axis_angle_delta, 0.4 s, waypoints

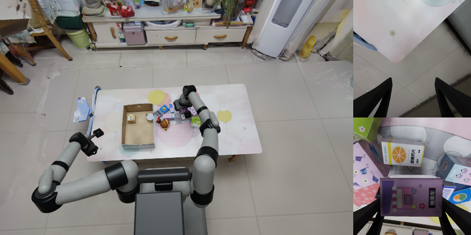R 554 -110 95, 15 4 -99, -27 96 0, 68. L 250 431 198, 1 1 -100, -71 -70 -1, 59. Camera -135 -43 1296, 46 -2 -89, -5 -100 -1

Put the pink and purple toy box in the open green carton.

right position: -1.5 5.6 8.3; rotation: 0.32 0.13 -0.94 17.5; gripper: 6.4
left position: 0.0 0.0 0.0; rotation: 0.64 -0.63 -0.43 0.1; gripper: 6.0
